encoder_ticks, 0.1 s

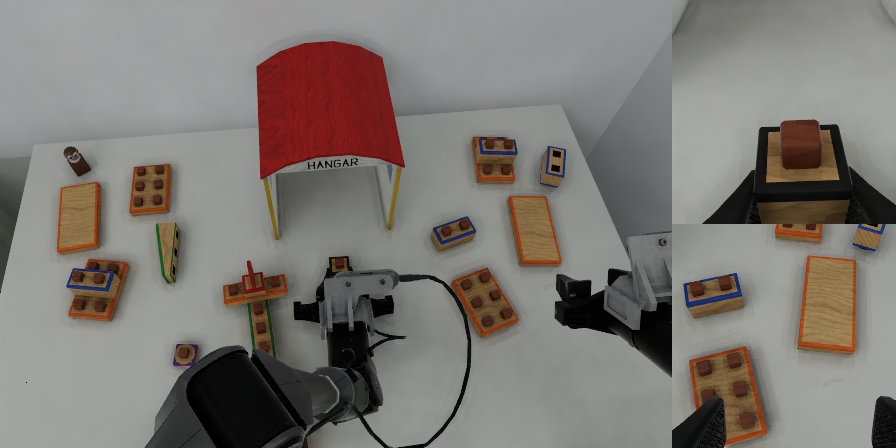R joints -3 49 -34 2 34 -3, 251 -291 197, 71 0 -70, 0 -100 0, 62. L joints -60 133 -61 -66 -57 23, 375 -9 16, 91 -3 -41, -4 -100 -1, 31. Camera 31 36 772, 50 -6 -86, -11 -99 0
2012,2605,1658,2070,2435,2015,62,1366,3559,1354,1301,1402,2313,31

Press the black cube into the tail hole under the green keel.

2012,2605,1658,2070,2435,2015,63,1369,3540,1350,1300,1362,2318,0
